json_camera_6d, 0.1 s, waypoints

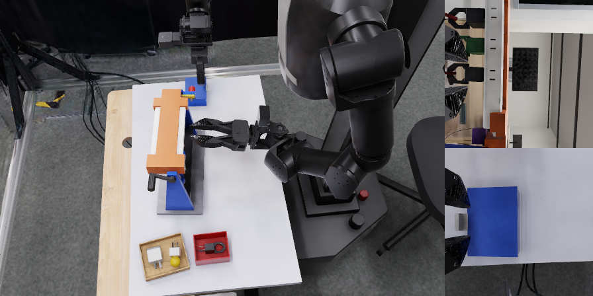R -75 -247 1463, 1 53 85, -4 -85 53, 34. L -86 -48 1196, -99 -8 -12, 0 -85 53, 29. Camera 1192, 0 -53 -85
{"right": {"position": [-0.075, -0.247, 1.463], "rotation": [-0.999, 0.034, -0.013, -0.036, -0.846, 0.531], "gripper": 0.034}, "left": {"position": [-0.086, -0.048, 1.196], "rotation": [0.141, -0.524, -0.840, 0.002, -0.848, 0.529], "gripper": 0.029}}

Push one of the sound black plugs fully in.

{"right": {"position": [-0.075, -0.246, 1.463], "rotation": [-0.999, 0.035, -0.016, -0.039, -0.846, 0.532], "gripper": 0.035}, "left": {"position": [-0.112, -0.047, 1.195], "rotation": [0.141, -0.525, -0.839, 0.003, -0.847, 0.531], "gripper": 0.030}}
